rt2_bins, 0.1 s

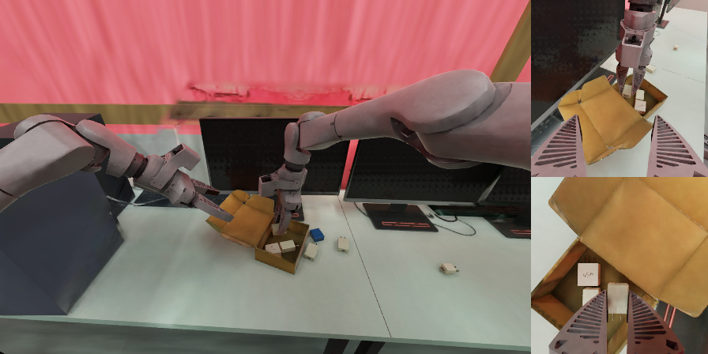R 585 -12 57, -4 14 -99, 97 26 0, 34. L 535 163 196, 34 -62 -71, -88 -48 0, 119. Base. Camera 49 24 607, 84 2 -54, 3 -100 1

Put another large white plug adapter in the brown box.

0 128 128 123 128 128 128 255 128 128 128 128 128 128 3 128 128 128
